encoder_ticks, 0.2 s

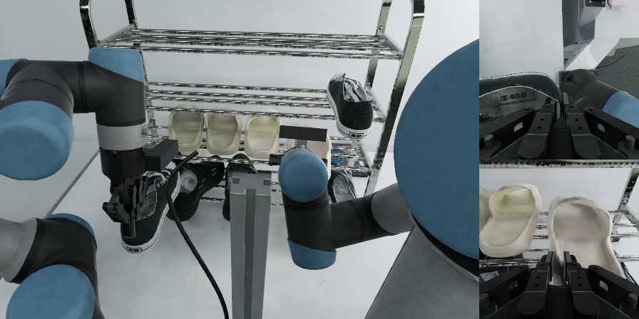R joints -158 -93 148 -203 -112 13, 403 -91 256, 88 -5 -48, -6 -100 0, 13. L joints -241 -138 130 -74 -102 31, 136 219 269, -26 2 -97, -97 1 26, 6. Camera -244 -20 693, 82 9 -57, 10 -99 0
251,985,3727,-261,770,2194,13,-697,475,3530,1210,884,2397,6

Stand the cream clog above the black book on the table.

267,977,3738,-265,752,2204,0,-697,475,3530,1210,884,2397,0
